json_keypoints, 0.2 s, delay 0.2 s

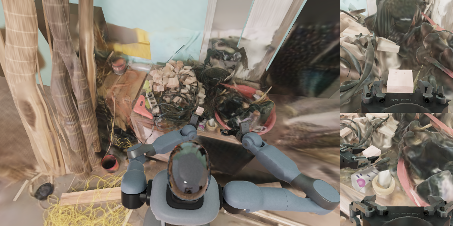R 493 -300 133, 67 20 -72, 28 -96 0, 102. L 672 -131 51, 86 -30 -42, -33 -94 0, 72. Camera -163 47 1273, 55 3 -83, 6 -100 0
{"right": {"points": [412.7, -323.3, 219.2, 475.6, -241.0, 133.0, 510.0, -358.5, 132.8]}, "left": {"points": [569.6, -94.9, 101.7, 657.1, -174.1, 51.1, 687.5, -87.6, 51.3]}}

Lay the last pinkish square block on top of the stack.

{"right": {"points": [412.8, -323.4, 219.3, 475.6, -240.8, 133.2, 510.1, -358.6, 132.9]}, "left": {"points": [571.3, -68.1, 157.8, 663.0, -141.0, 104.8, 687.0, -51.7, 104.2]}}
